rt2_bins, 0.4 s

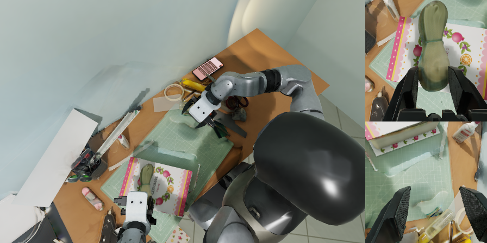R 275 -12 183, 15 61 -78, 95 13 28, 57. L 179 242 150, 52 -40 -75, -65 -76 -5, 33. Camera 91 166 770, 31 -24 -92, -62 -78 0

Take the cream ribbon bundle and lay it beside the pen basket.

0 158 101 115 116 99 121 74 120 187 117 123 134 217 255
